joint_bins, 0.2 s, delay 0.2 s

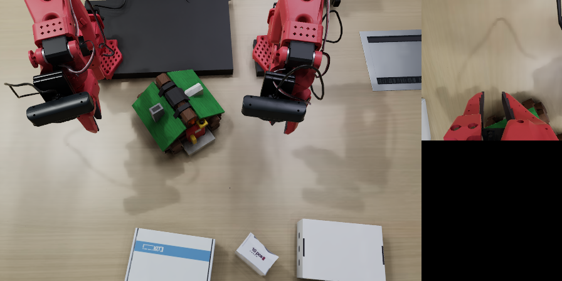R joints -14 -37 41 75 -16, 152 -157 87, 18 4 -98, -98 8 -17, 23. L joints 12 -25 32 73 61, 170 162 87, 17 -3 -98, -67 -74 -10, 25. Camera 408 37 641, -36 1 -93, 4 100 -1

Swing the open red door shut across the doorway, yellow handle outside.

done
